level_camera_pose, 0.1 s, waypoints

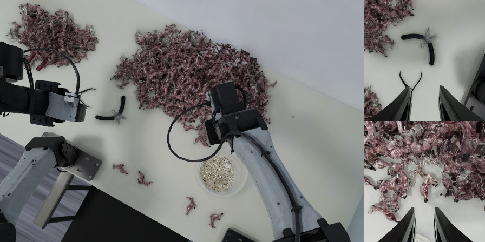R 117 711 82, -1 100 9, 97 -2 26, 24. L -283 618 130, 36 93 8, -14 14 -98, 36. Camera 753, 0 99 15, 100 0 0
R529678270499600509597498526024 L429655282536593508486514402036

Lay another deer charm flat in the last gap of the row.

R530680271499600508596499527024 L429655283536593508486514402037
